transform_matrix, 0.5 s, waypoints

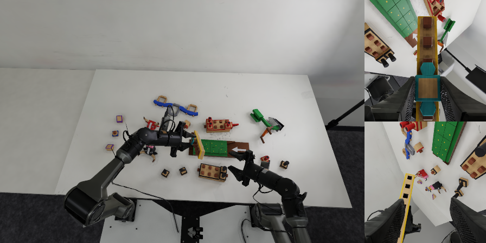R 173 -150 217, 55 65 -52, -67 -2 -74, 60. L 246 16 245, 24 -79 -57, 73 -24 64, 30. Camera -81 34 996, 48 3 -88, 4 -100 -1
right matrix: 0.492 -0.671 0.555 0.173 -0.762 -0.023 0.647 -0.150 -0.421 -0.741 -0.523 0.217; gripper: 0.060
left matrix: 0.639 0.732 0.235 0.246 0.567 -0.242 -0.788 0.016 -0.520 0.637 -0.570 0.245; gripper: 0.030

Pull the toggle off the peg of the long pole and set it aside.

right matrix: 0.374 -0.805 0.460 0.179 -0.617 0.154 0.772 -0.122 -0.692 -0.573 -0.439 0.253; gripper: 0.059
left matrix: 0.491 0.868 0.068 0.218 0.485 -0.208 -0.849 -0.022 -0.723 0.450 -0.523 0.241; gripper: 0.000
